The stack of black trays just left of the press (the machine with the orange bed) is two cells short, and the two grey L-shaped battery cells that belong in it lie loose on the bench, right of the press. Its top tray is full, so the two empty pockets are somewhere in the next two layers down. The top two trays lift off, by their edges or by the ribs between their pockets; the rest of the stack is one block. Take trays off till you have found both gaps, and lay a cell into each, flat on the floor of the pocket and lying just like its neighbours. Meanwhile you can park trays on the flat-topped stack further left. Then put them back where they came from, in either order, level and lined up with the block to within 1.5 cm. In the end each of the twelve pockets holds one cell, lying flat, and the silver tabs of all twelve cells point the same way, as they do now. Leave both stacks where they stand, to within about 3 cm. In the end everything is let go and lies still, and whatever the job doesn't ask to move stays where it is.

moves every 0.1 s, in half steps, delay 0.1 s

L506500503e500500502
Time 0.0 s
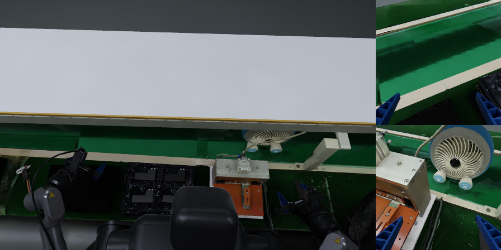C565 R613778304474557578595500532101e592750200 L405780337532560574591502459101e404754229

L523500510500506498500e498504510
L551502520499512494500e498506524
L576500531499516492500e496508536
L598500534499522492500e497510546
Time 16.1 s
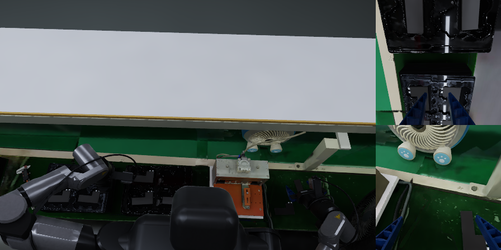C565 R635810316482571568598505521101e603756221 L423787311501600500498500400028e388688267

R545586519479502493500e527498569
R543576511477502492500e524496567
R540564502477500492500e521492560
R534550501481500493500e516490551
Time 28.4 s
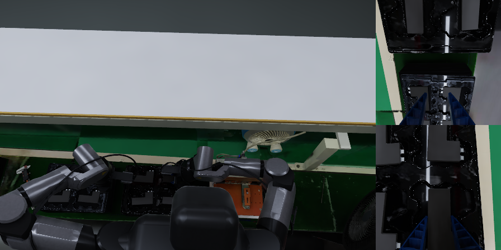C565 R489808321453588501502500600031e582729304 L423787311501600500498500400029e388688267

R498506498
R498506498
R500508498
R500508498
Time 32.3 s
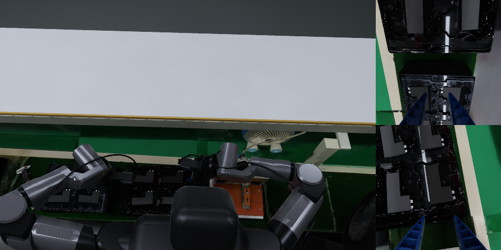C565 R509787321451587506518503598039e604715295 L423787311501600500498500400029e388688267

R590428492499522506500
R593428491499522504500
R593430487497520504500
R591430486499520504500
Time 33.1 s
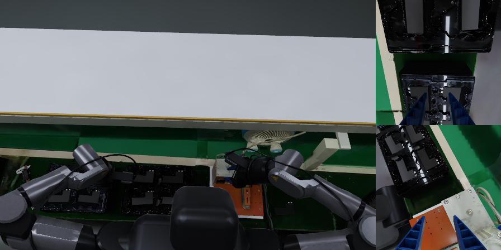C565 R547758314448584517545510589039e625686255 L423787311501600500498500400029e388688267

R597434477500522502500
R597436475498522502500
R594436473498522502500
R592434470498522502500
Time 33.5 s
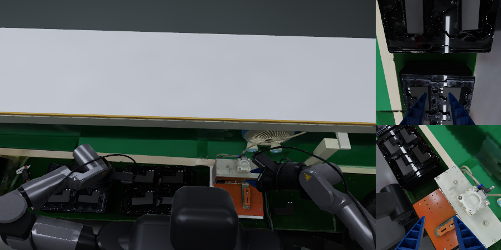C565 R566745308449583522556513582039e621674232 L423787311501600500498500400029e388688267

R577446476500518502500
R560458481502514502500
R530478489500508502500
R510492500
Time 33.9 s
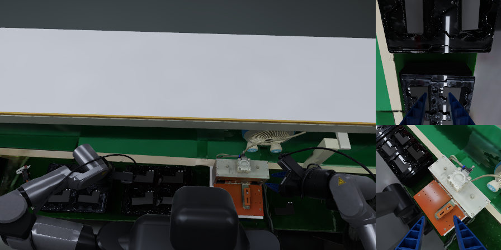C565 R580735303450582527565515575039e616672220 L423787311501600500498500400029e388688267

hold
hold
hold
L508504503e500506510
L529514509498498498500e505516529
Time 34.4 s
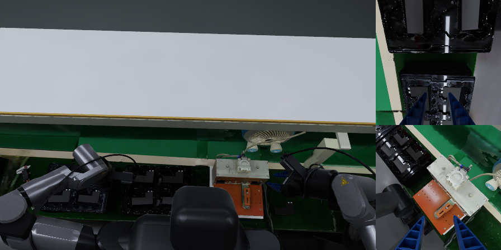C565 R580735303450582527565515574039e616672219 L424787311500600500498500400029e388689268

L559526514497498495500e511528555
L584534518497498495500e522536576
L605540517e538540593
L617542513498502498500e552540602
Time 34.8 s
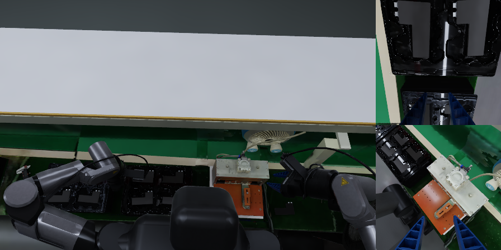C565 R580734303450582527565515574039e616672219 L437793314503600499501499400029e392694279

L623540504e569538602
L620538497e580532596
L611534490500504502500e589526587
L595530487501504504500e591520573
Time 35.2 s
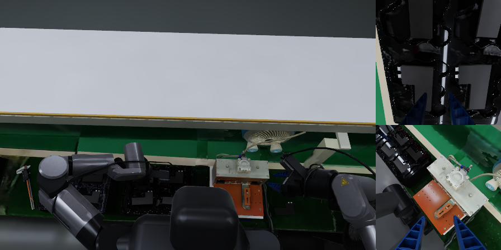C565 R580734303450582527565515574039e616672219 L462801315504600498501498400029e405702299

L577524486503506507500e582514556
L555518487503504505500e567508539
L532510491e539502521
L511504498e517502509
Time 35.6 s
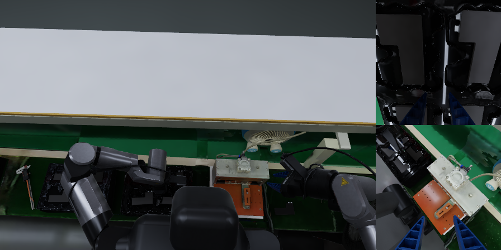C565 R580734303450582527565515574039e616672219 L476805312501600500500500400029e420704310

hold
hold
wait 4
L500504500500502500500
L500508500
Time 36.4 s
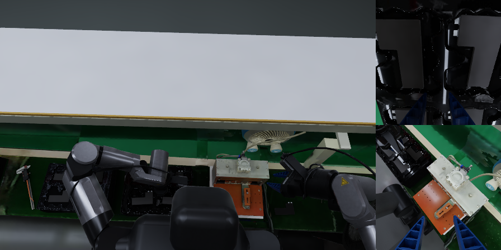C565 R580734303450582527565515574039e616672219 L477806312501600500499500400029e422704310

L500508498
L498508498
L498508498500502500500
L498506498
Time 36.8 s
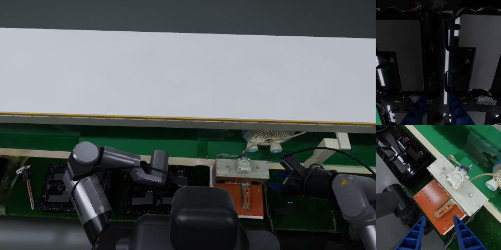C565 R580734303450582527565515574039e616672219 L477807312501600500498500400029e422705311

L500506498
L500508498
L500510498
L498510498
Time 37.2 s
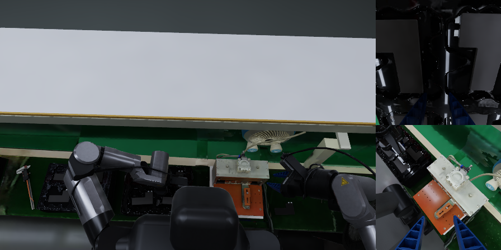C565 R580734303450582527565515574039e616672219 L477808312501600500497500400029e422706311

L498510498
L500510498
L500508498
L500508498
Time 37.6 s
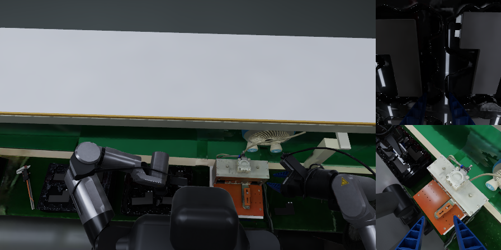C565 R580734303450582527565515574039e616672219 L477810312500600500497500400029e423707311

L500506498
hold
L500500500
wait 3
L500500500500500500471
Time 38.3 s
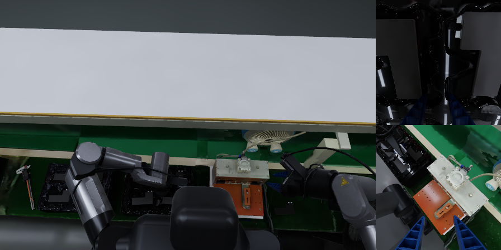C565 R580734303450582527565515574039e616672219 L477811312500600500497500400029e423708311

L500500500500500500471
L500500500500500500484
L500500500500500500484
L500500500500500500484
L489476502
L479452505
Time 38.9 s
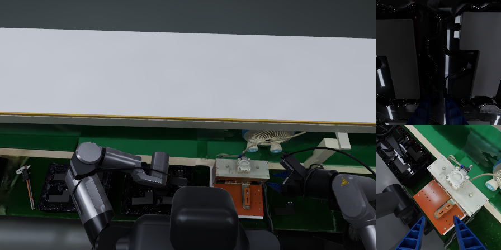C565 R580734303450582527565515574039e616672219 L477810311500600500497500400017e421706310

L447436512
L421434516
L408434518
L410434516
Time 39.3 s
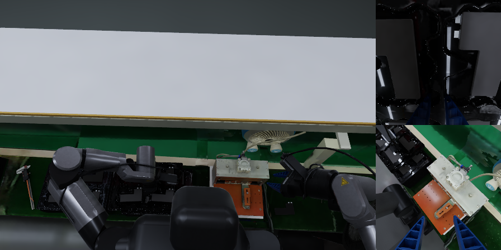C565 R580734303450582527565515574039e616672219 L464799313500600499497499400017e410698302

L427448513
L445460511
L473476506
L493490505
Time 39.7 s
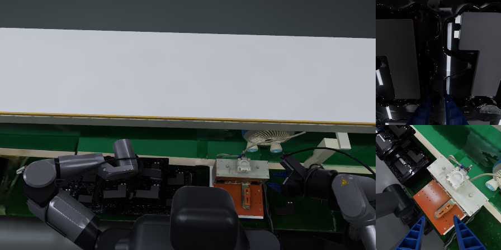C565 R580734303450582527565515574039e616672219 L450789315500600500497500400017e400691291

L502496502
hold
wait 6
L496500501e500500500
L481502503500498502490e493500491
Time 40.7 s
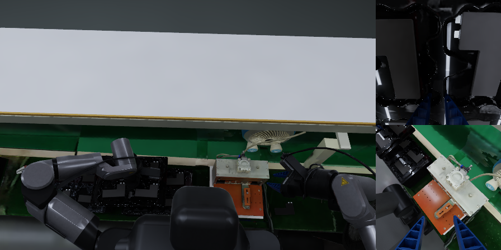C565 R580734303450582527565515574039e616672219 L450788316500600500497500400017e399690289

L460504508498498502490e485498479
L440506511e477496466
L421508512496496499490e472496457
L406508507e470494449
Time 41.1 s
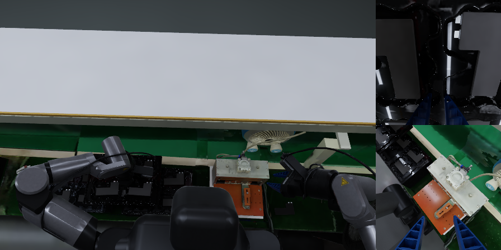C565 R580734303450582527565515574039e616672219 L440789318500600499496499400017e396689284

L394508503e471492441
L387506496e472492437
L380504489498496500490e474492433
L378502480e478492434
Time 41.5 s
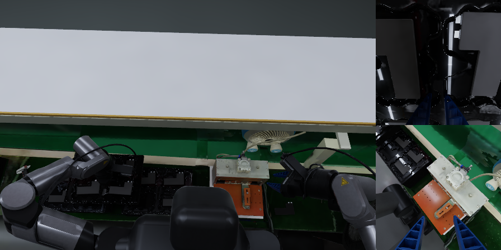C565 R580734303450582527565515574039e616672219 L419789318501600498496498400017e390688272

L381502475500494500490e484490435
L389498470502494500490e488490437
L402496468e493490444
L418496469502496502490e495492453
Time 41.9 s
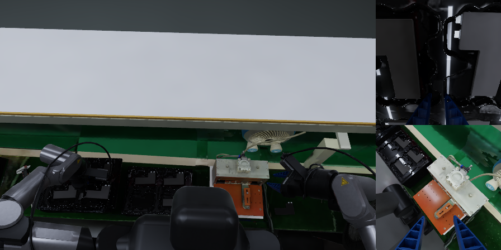C565 R580734303450582527565515574039e616672219 L395789313501600499497499400017e387686260

L439498474e498496463
L464498484e498498477
L485500495e500498490
L496500499
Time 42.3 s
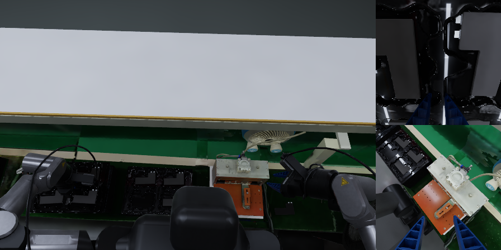C565 R580734303450582527565515574039e616672219 L385788309500600499499499400017e386685254

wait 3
R502502502e500500502
R509504509502496498500e504500511
R519510521505492497500e509498522
R528518529505490495500e513498534
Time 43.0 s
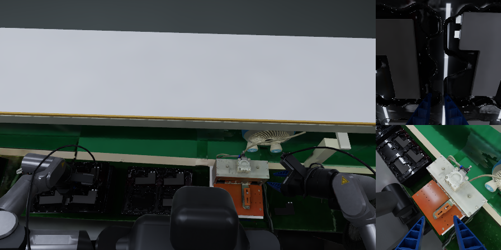C565 R581735304450582527563513576039e617672221 L385788309500600499499499400017e386685254

R536526538505486495500e517502547
R541534545505482495500e519506556
R547546548505482493500e520512562
R553560547505480493500e522520564
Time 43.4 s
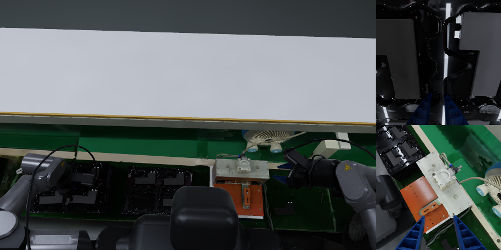C565 R589741312451583525554507584039e620673231 L385788309500600499499499400017e386685254

R557572548507478495500e521530568
R560588542505480495500e521540568
R562602532503480492500e520550566
R561614524505478495500e518560562
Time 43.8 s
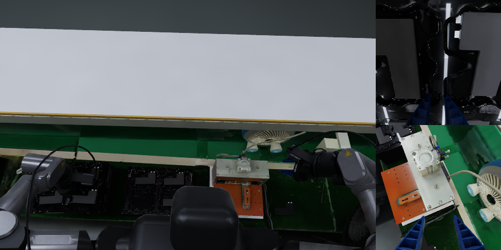C565 R600756322451585521539499592039e624680244 L385788309500600499499499400017e386685254

R561628510503480494500e515570555
R559634495501480494500e513576547
R557644475499482496500e510584536
R552650454496484497500e506588523
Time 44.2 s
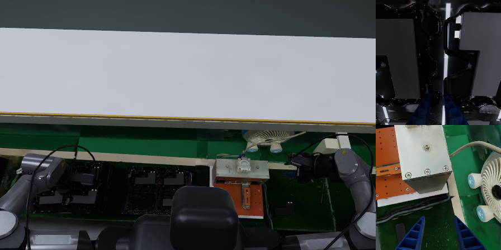C565 R612782324451586516521494598039e627694255 L385788309500600499499499400017e386685254

R548646439497484495500e502586514
R542638428497486495500e497582506
R535628419494488497500e494580499
R528616413492488497500e491574494
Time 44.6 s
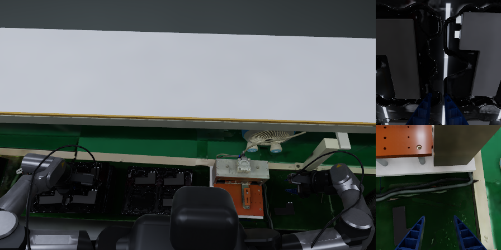C565 R621811312452587508508495600039e627712258 L385788309500600499499499400017e386685254

R520602414494490499500e489564490
R515584419494492499500e490554488
R512568427494494499500e492542487
R509548445496496499500e494530489
